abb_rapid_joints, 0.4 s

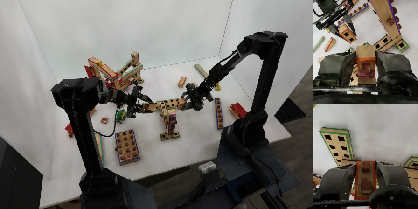R joints 2 13 51 76 29 31, 307 -168 78, 22 48 -85, -97 19 -15, 31. L joints -18 19 30 -69 61 -10, 294 13 166, -18 -79 -58, -68 53 -51, 32. Camera -220 190 828, 60 -24 -76, -38 -92 -1
T_ROB_R: MoveAbsJ [1.7,13.0,51.0,75.6,29.3,31.3], vmax, fine, tool0;
T_ROB_R: g_MoveTo 31.0;
T_ROB_L: MoveAbsJ [-18.0,18.6,30.4,-68.6,61.2,-9.6], vmax, fine, tool0;
T_ROB_L: g_MoveTo 31.6;

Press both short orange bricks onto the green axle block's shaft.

T_ROB_R: MoveAbsJ [10.4,17.0,49.3,72.0,28.3,45.3], vmax, fine, tool0;
T_ROB_R: g_MoveTo 0.0;
T_ROB_L: MoveAbsJ [-16.3,37.0,26.2,-79.1,62.5,-28.1], vmax, fine, tool0;
T_ROB_L: g_MoveTo 0.0;
